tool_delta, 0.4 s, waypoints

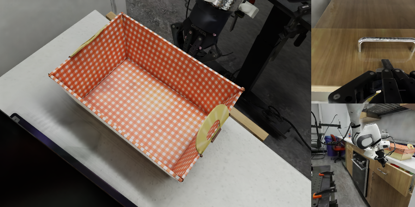R 74 579 386, -33 89 -32, 73 2 -68, 0. Camera 519, 2 89 45, 100 -2 0

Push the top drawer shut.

R448508549499490502501
